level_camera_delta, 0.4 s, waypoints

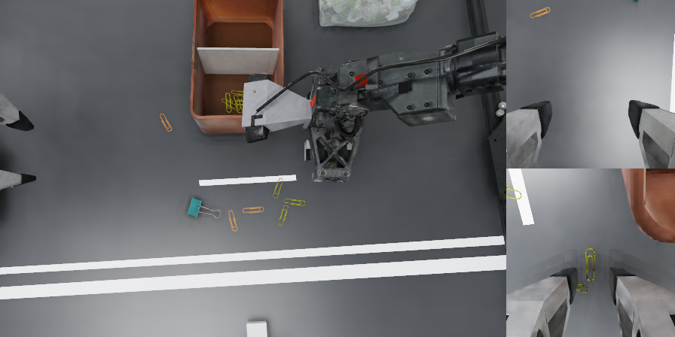R 106 681 189, -2 100 1, 3 -1 100, 23. L -259 530 134, 50 86 6, 14 -1 -99, 56. Camera 714, 1 98 21, 100 -1 0

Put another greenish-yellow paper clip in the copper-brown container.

R507510498500500496501 L500500500500500500501
